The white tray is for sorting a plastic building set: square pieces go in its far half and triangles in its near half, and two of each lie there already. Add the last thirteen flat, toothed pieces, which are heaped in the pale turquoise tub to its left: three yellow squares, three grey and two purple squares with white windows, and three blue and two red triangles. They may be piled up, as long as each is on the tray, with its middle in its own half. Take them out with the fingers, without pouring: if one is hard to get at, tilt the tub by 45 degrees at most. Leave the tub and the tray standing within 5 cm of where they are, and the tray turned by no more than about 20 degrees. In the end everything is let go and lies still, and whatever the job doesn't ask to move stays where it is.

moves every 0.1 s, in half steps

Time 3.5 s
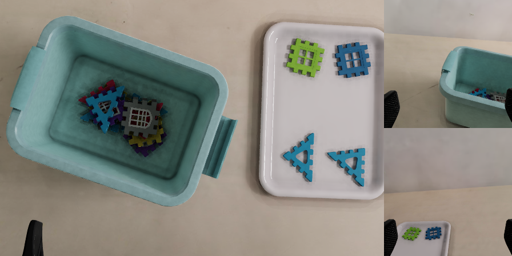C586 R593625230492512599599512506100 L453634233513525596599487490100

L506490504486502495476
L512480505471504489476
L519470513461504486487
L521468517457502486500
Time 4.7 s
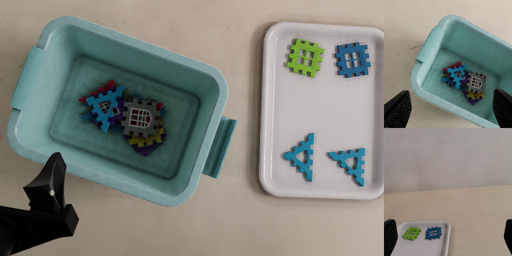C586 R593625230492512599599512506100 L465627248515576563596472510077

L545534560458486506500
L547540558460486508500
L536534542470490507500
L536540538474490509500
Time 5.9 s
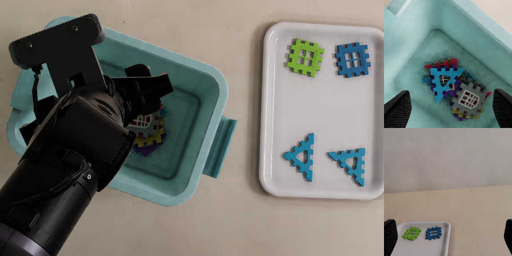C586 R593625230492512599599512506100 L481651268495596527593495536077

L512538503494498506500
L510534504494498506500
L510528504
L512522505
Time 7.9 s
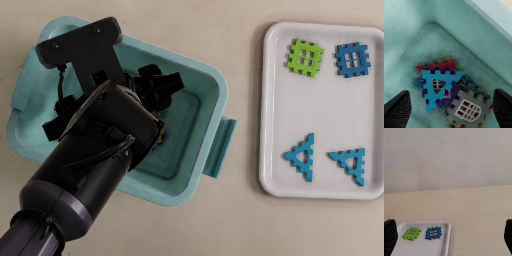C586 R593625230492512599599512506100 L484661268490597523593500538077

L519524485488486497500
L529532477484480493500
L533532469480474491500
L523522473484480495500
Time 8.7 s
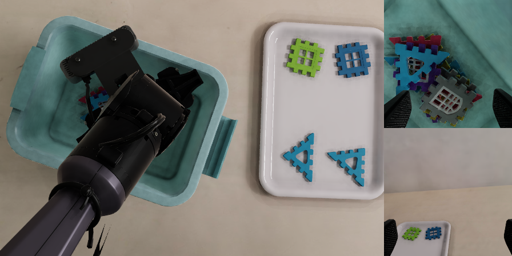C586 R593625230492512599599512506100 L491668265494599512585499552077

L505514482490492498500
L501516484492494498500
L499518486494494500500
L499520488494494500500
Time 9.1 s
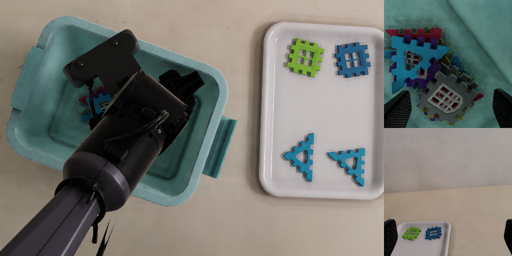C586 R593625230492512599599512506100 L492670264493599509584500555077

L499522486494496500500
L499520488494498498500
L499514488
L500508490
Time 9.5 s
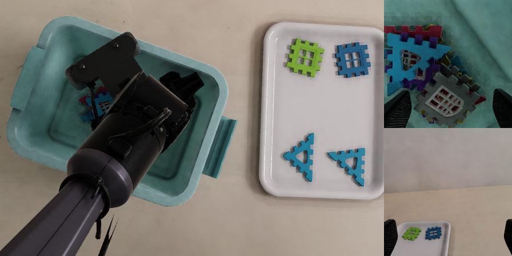C586 R593625230492512599599512506100 L492672264494599508583501555077

L498506490
L498506490
L496504490
L496504492
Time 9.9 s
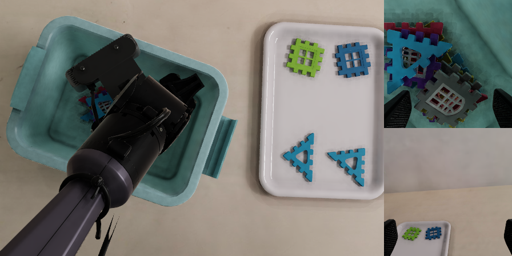C586 R593625230492512599599512506100 L492672263494600507583501556077

L498502496
hold
hold
hold
L498500498500500502494
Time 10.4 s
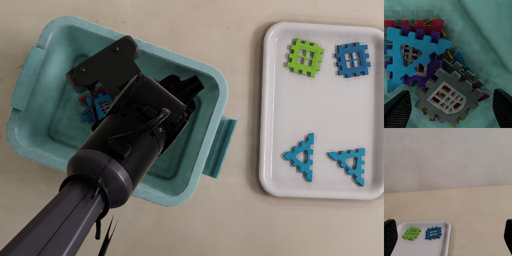C586 R593625230492512599599512506100 L492673262494600507583501555076

L498500498500500502494
L498500500500498502488
L498500500500498500488
L498500500500498500488
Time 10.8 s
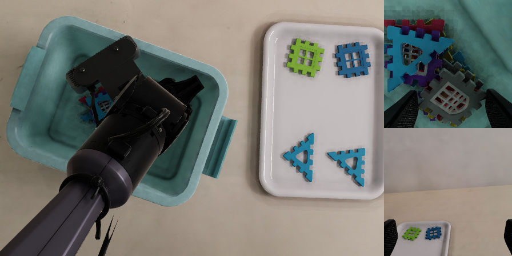C586 R593625230492512599599512506100 L492673262494600506583501556063

L500500502500500500488
L500500500500500500494
L500500500500500500494
L500500500500500500494
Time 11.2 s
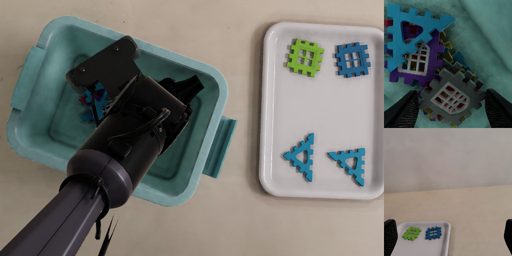C586 R593625230492512599599512506100 L492673262494600506583501556062

L500500500500500500504
hold
hold
hold
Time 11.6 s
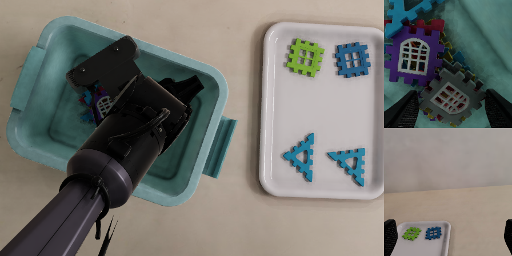C586 R593625230492512599599512506100 L492673262494600506583501556062

hold
L502482500502502500500
L504464500502504500500
L512430505504518500500
L521400513506532498500
L531396519508544498500
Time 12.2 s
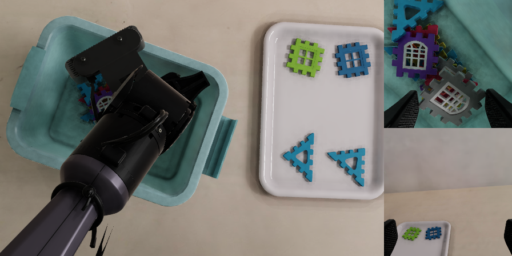C586 R593625230492512599599512506100 L494663264495599509587500548062

L537404520508548498500
L541420518508550498500
L545428516508550498500
L549436516508550498500
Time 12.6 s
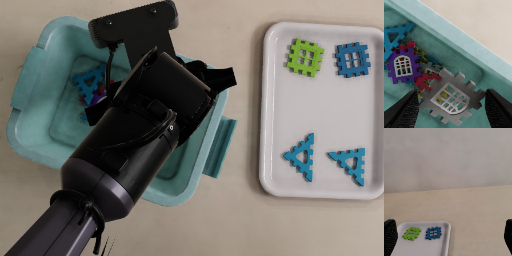C586 R593625230492512599599512506100 L499652269499599514597497525062

L553440514508550498500
L559452513508550498500
L563464511506550500500
L566476507506550502500
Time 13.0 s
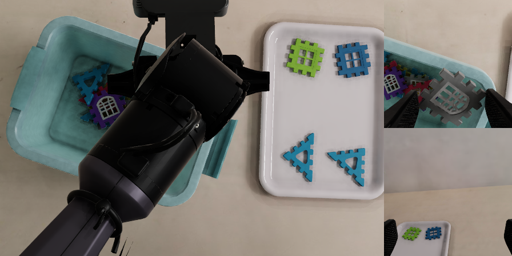C586 R593625230492512599599512506100 L508644272505598519600496499062

L570480505506550502500
L572488503506550502500
L574496503504550502500
L574504501504552502500
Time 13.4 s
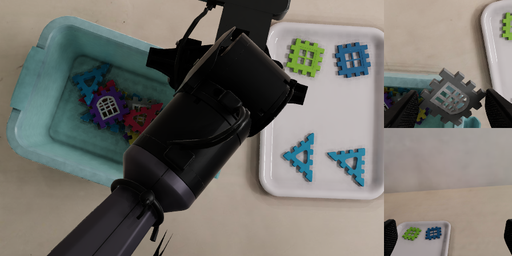C586 R593625230492512599599512506100 L518644274508598520596497473062

L574510499504552502500
L572518497502550502500
L572524497502550502500
L570532495502550504500
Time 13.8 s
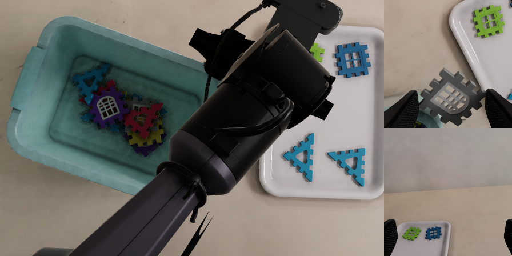C586 R593625230492512599599512506100 L529649275511598518586499449062

L570538493502552504500
L568544493500550504500
L566548495500550504500
L562556495500550504500
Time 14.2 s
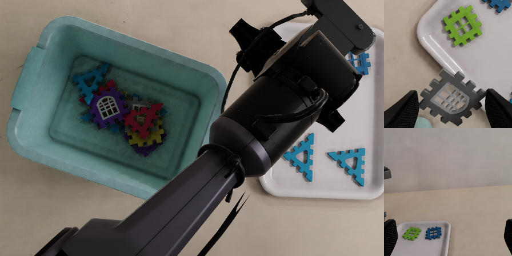C586 R593625230492512599599512506100 L538658275513598515570502428062

L556556494500546504500
L544542492500536504500
L538534492500526500500
L534528492500520500500
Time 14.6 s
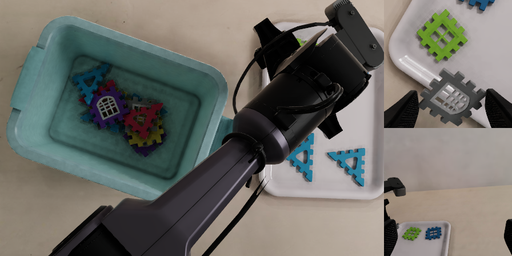C586 R593625230492512599599512506100 L543667275512599511556503417062

L530526495500516498500
L528522495500514498500
L526514495500510498500
L526508497502510496500
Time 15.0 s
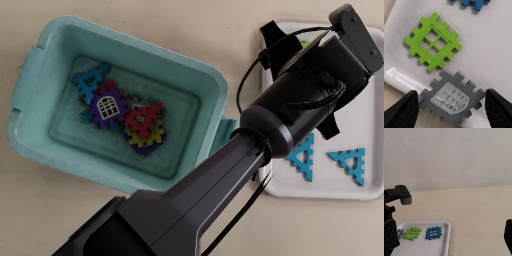C586 R593625230492512599599512506100 L545672275511599510552502414062

L524506495502508496500
L522506495502508496500
L526506495502508496500
L526504497502508496500
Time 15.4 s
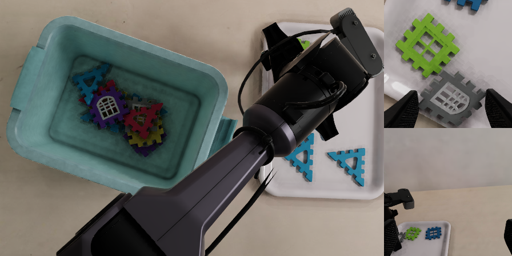C586 R593625230492512599599512506100 L546675275511599509550502413062

L524498497502508496500
L520494495502506496500
L516490493502506496500
L514490493502504496500
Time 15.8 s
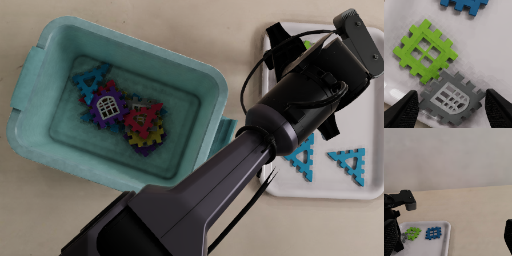C586 R593625230492512599599512506100 L547676275511599509549503413062

L514490493
L514490493
L514490495
L510490498
L506492502
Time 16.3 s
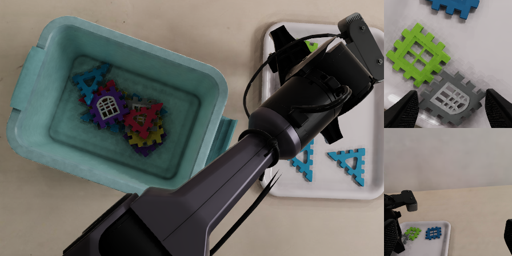C586 R593625230492512599599512506100 L548676274512599509547502412062

L502492502
L500494502
L500496502
hold
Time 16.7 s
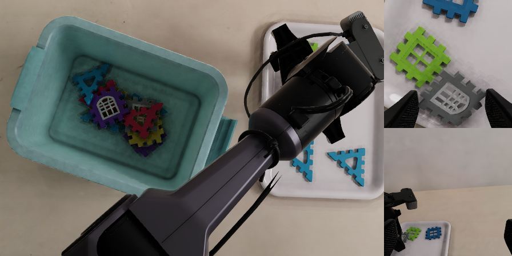C586 R593625230492512599599512506100 L549675274513599510547502412062

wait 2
L498508500
L500514498498500502500
L500520498
L500524496496500504500
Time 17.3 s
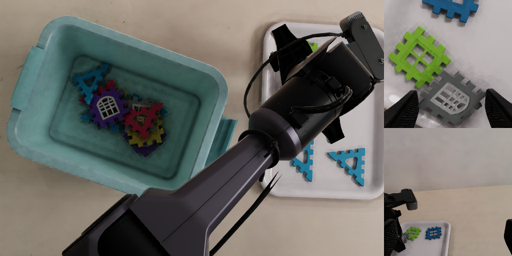C586 R593625230492512599599512506100 L549676274513599510547502412062

L500526496
L500522496
L498516494
L500512496
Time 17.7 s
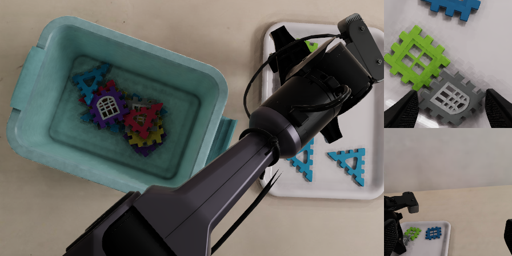C586 R593625230492512599599512506100 L549678274512599509547502412062

L500510496
L500510496
L500510496
L500508496
L500506498
hold
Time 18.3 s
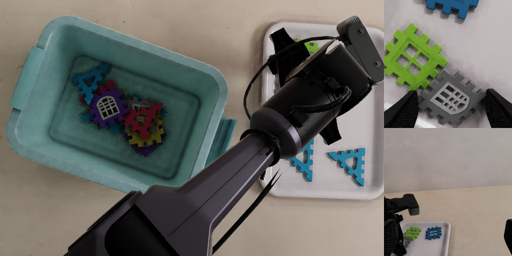C586 R593625230492512599599512506100 L549679273512599508547502412062

hold
hold
L498500500500500500514
L498500500500500500514
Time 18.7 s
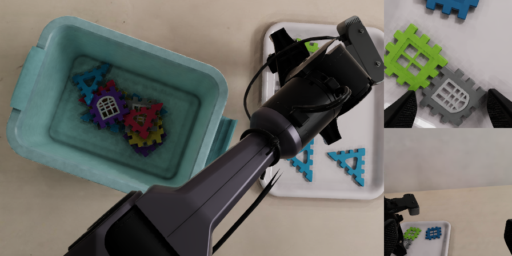C586 R593625230492512599599512506100 L549679273512599508547502412070

L500500500500500500509
hold
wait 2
L478460507502492500500
L456420512502484498500
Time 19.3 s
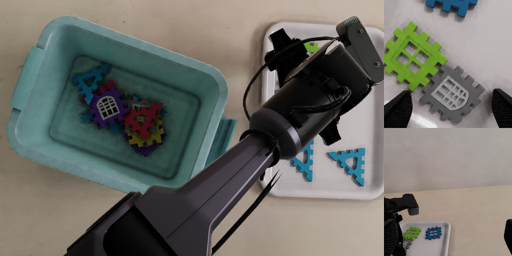C586 R593625230492512599599512506100 L548677273512599508548502412075

L439394519506470498500
L429386527508460496500
L423400525506452498500
L421416520504450498500
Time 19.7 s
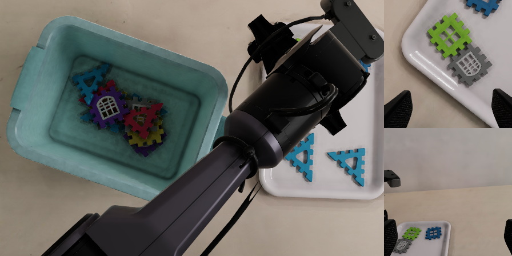C586 R593625230492512599599512506100 L540660276514598514564502424075

L419430514502450500500
L418438510502450500500
L416446504502450500500
L414452500500450500500
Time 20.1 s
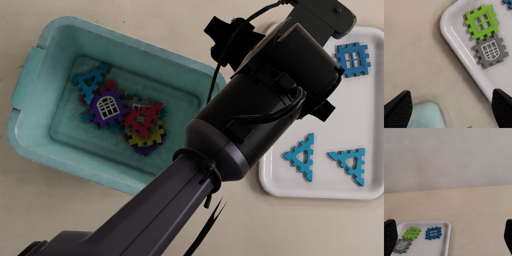C586 R593625230492512599599512506100 L529650276511598518582501443075

L414462496498450500500
L416470494498450500500
L413480490496450500500
L415486486494452500500
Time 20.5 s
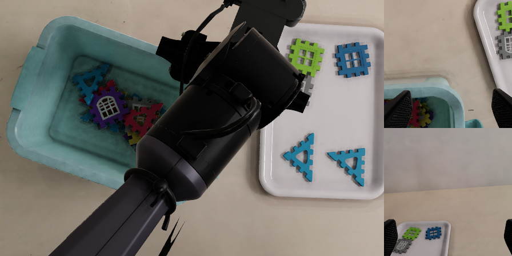C586 R593625230492512599599512506100 L517646274507598517594499466075

L419494486494452500500
L421500485494452498500
L425508485494450498500
L429514487496450498500
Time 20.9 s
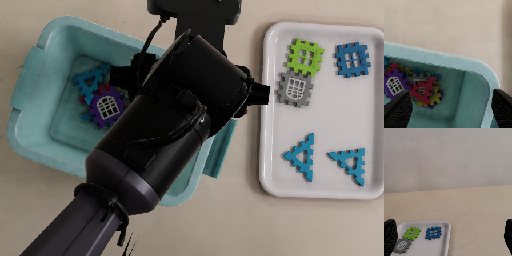C586 R593625230492512599599512506100 L505647270502599514600499492075

L433522489496450498500
L435526489496452498500
L438532491496452498500
L440536491496452498500
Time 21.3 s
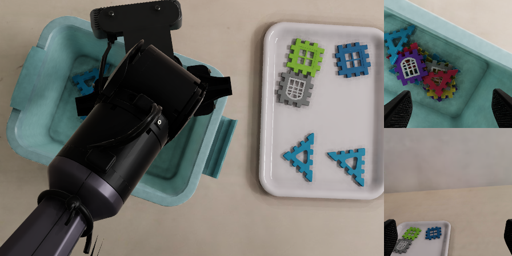C586 R593625230492512599599512506100 L496652267499599510598499518075

L446538492498458498500
L452536496498464498500
L468522499500476498500
L472518501502482498500
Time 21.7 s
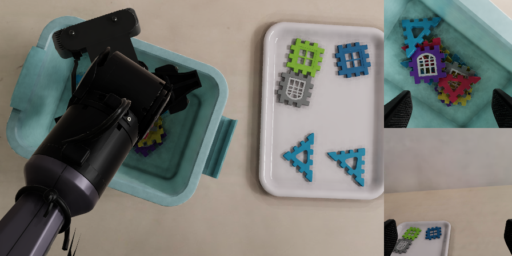C586 R593625230492512599599512506100 L489657266497600508594500534075

L474518503502484498500
L474520503502486498500
L480514503500488500500
L482512503500492500500
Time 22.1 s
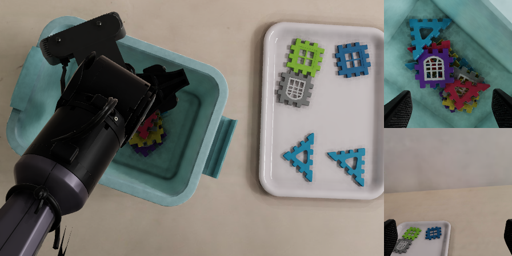C586 R593625230492512599599512506100 L486660266498600508592499540075

L484512503500492500500
L482516503500494500500
L482516501500494500500
L482518501
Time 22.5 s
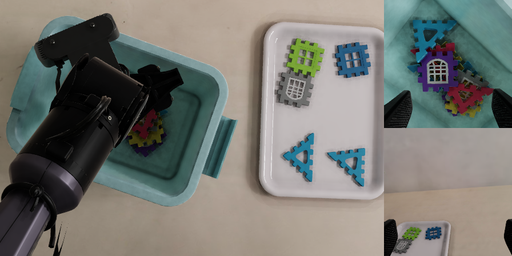C586 R593625230492512599599512506100 L485662266498600508591499541075

L482518501
L486512503
L490508502
L492506502
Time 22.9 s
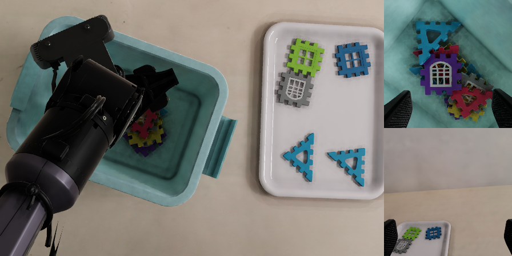C586 R593625230492512599599512506100 L484663266498600508591498542075

L492506500
L492506500
L494504500
L496504500
hold
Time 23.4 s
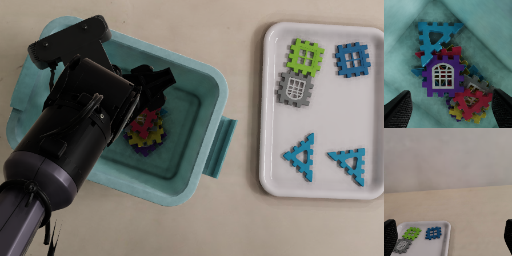C586 R593625230492512599599512506100 L483664266498600508590499543075

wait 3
L496512498500502500494
L492526496502506500494
L490534496502508500493
L490532496502508500500
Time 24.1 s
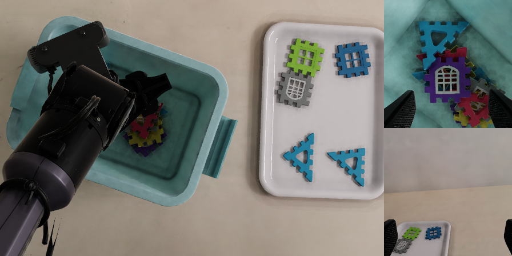C586 R593625230492512599599512506100 L482668265498600508591498541067

L492526498502508500500
L496516500502506500500
L498514502
L498514502
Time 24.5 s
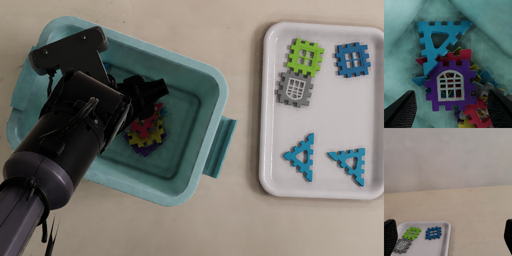C586 R593625230492512599599512506100 L481671265499600509592498539067

L498516502
L498516502
L500516502
L500510502
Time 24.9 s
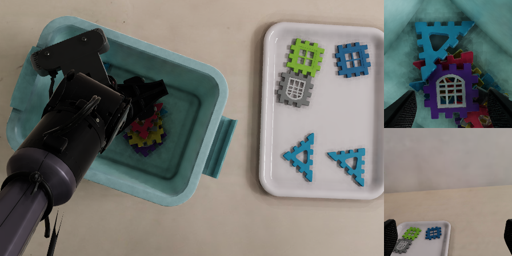C586 R593625230492512599599512506100 L481674265499600509592498539067

L500504500
hold
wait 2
L498500500500500500494
L498500500500500500494
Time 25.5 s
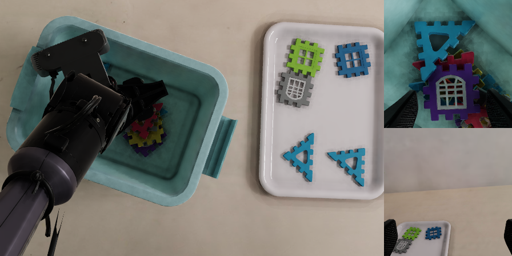C586 R593625230492512599599512506100 L481674264499600509592498539063

L500500500500502500488
L500500502500502500488
L500498502500500500488
L500498502500500500488
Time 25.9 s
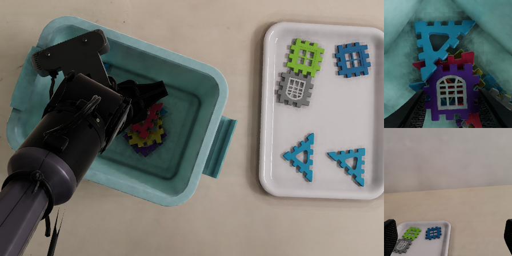C586 R593625230492512599599512506100 L481674264499600509592498538046

L500498502500500500488
L500500500500500500488
L500500500500500500494
L500500500500500500494
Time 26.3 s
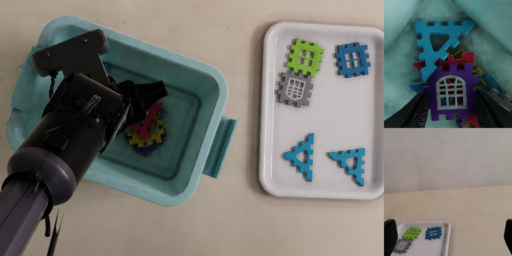C586 R593625230492512599599512506100 L481674264499600509592498538044

L500500500500500500494
L500500500500500500504
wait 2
L506482500
L510466500
L530428497504506500500
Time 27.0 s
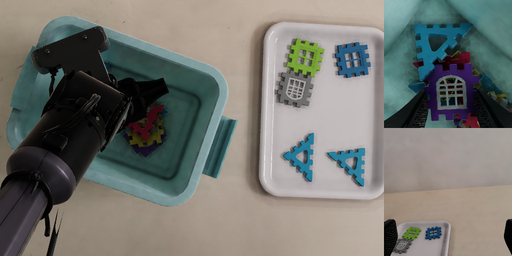C586 R593625230492512599599512506100 L481672265499600509593497538044

L546396492508512500500
L570382491510520502500
L580384492512522503500
L592398500512526505500
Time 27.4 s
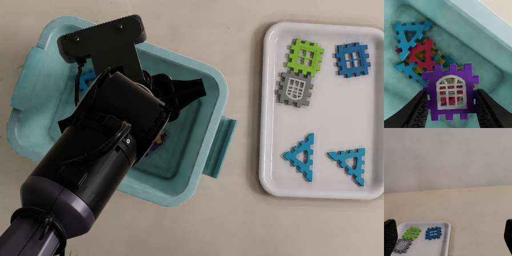C586 R593625230492512599599512506100 L493654266501599516596495528044

L600410504514528505500
L597436510512526505500
L589462514510522508500
L583480516508520508500
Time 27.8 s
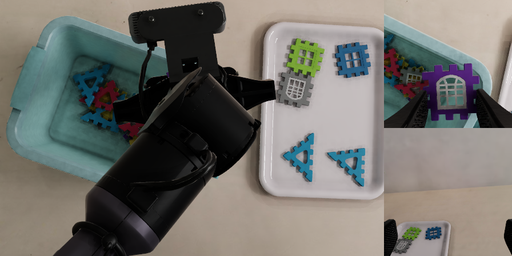C586 R593625230492512599599512506100 L510644269503597523599494513044

L581494518506520508500
L581502522506520506500
L579508525506520506500
L577520525508520506500
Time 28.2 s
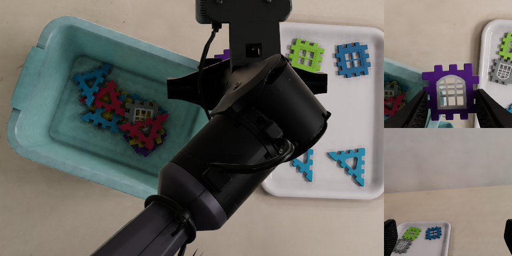C586 R593625230492512599599512506100 L523645274504596527600496503044

L577528523508520508500
L575534523508522508500
L551524514506516506500
L545528512506516504500
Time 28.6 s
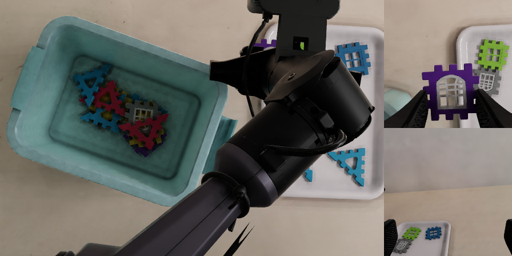C586 R593625230492512599599512506100 L534651278504595529600498493044

L549536516506516504500
L563546519508518504500
L551532512506514502500
L549538512508514500500
